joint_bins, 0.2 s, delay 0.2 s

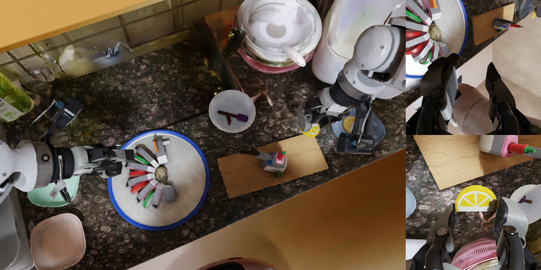R joints 59 -58 -93 -91 -99 -2 -54, 393 -338 136, -8 31 -95, 30 92 27, 49. L joints -37 -48 44 -92 -73 -2 -46, 443 88 215, 1 -71 -70, -13 -69 71, 31. Camera 238 -5 812, 31 -12 -94, -35 -94 0

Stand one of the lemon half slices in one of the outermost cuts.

127 127 136 126 152 110 133 16 134 121 118 129 124 137 133 63
